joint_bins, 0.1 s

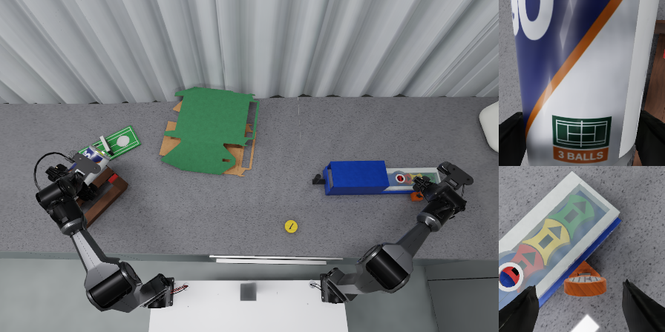R joints -48 93 -83 5 55 -3, 279 -611 121, 36 -35 -87, -71 -70 -1, 61. L joints 34 86 -89 -2 62 71, 326 521 186, 48 33 -81, -43 -72 -55, 74. Camera -1 -4 1056, 38 -1 -92, -3 -100 0

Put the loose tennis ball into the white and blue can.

128 128 128 128 127 128 152 129 128 128 128 129 129 84
